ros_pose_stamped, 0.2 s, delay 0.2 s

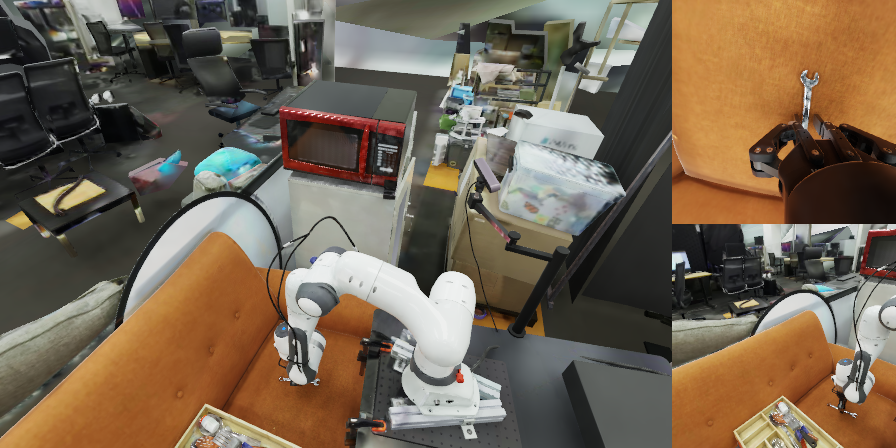R 449 -105 49, -9 -1 -100, -8 100 0, 30. Camera 166 554 1416, 16 -77 -62, -98 -20 0
pose: {position: {x: 0.4490, y: -0.1047, z: 0.0488}, orientation: {x: 0.042, y: -0.998, z: 0.004, w: 0.047}}
gripper: {position: 0.0302}

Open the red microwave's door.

pose: {position: {x: 0.4513, y: -0.1134, z: 0.1524}, orientation: {x: 0.051, y: -0.997, z: 0.016, w: 0.056}}
gripper: {position: 0.0702}
